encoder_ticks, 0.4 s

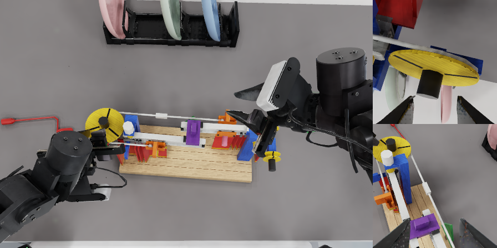R joints 20 69 85 -55 -35 -30, 274 -104 334, 39 72 -57, 90 -44 4, 36. L joints -39 54 47 -33 -21 146, 273 169 201, 76 -14 -63, 0 98 -22, 30. Camera -5 9 853, 42 -4 -91, 0 -100 4
2278,2835,3012,1423,1654,1712,36,1599,2667,2580,1676,1809,3706,30

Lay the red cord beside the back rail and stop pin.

2278,2835,3012,1423,1654,1712,36,1614,2668,2613,1662,1822,3511,31
